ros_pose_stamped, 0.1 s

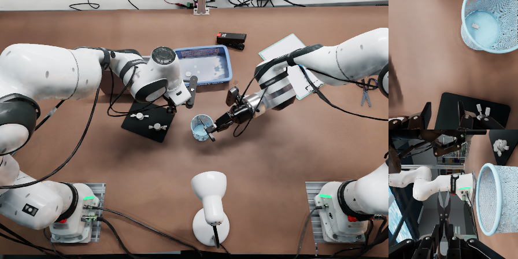R 247 -15 156, -49 87 0, 0 0 -100, 17. L 381 127 93, 0 0 -100, -99 15 0, 42. Camera -46 29 1028, 32 2 -95, -1 -100 -2
right_pose: {position: {x: 0.2474, y: -0.0151, z: 0.1558}, orientation: {x: -0.684, y: -0.179, z: 0.177, w: 0.685}}
right_gripper: {position: 0.0173}
left_pose: {position: {x: 0.3805, y: 0.1271, z: 0.0933}, orientation: {x: 0.653, y: -0.758, z: 0.001, w: 0.001}}
left_gripper: {position: 0.0424}

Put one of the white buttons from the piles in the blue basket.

right_pose: {position: {x: 0.2472, y: -0.0151, z: 0.1558}, orientation: {x: -0.684, y: -0.179, z: 0.178, w: 0.685}}
right_gripper: {position: 0.0166}
left_pose: {position: {x: 0.3455, y: 0.1764, z: 0.0963}, orientation: {x: 0.630, y: -0.777, z: 0.000, w: 0.001}}
left_gripper: {position: 0.0418}
